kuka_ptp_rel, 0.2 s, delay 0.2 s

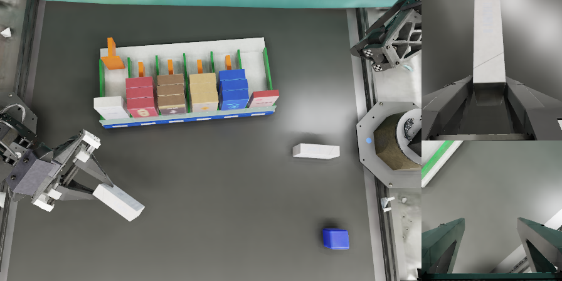R joints -43 -42 46 1 60 -1, 154 -295 215, 29 33 -90, 75 -67 0, 43. L joints -10 -15 75 35 -32 -11, -115 184 98, -43 -74 -52, -81 57 -14, 19. Camera -137 -3 677, 21 -3 -98, 1 -100 4

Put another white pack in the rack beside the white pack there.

R: GRIP(42.8)
L: PTP_REL {A1 -0.22, A2 -3.60, A3 -7.33, A4 -16.98, A5 17.87, A6 16.73}
L: GRIP(7.6)
